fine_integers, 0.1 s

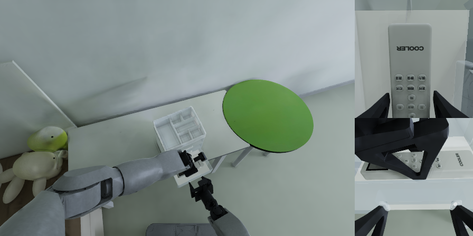R 377 -44 20, 82 38 -43, 41 -91 -4, 72. L 443 -13 29, 11 -22 -97, -91 -42 -1, 52. Base. Camera 159 61 998, 53 -1 -85, 0 -100 1
37708,-4426,1960,-24156,-4878,-15066,7212,44304,-1320,2875,25201,-16166,3246,5195,0,0,0

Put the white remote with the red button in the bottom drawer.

37705,-4409,1969,-24147,-4881,-15065,7138,44303,-1367,2907,25201,-16166,3246,5780,1,-6,-2
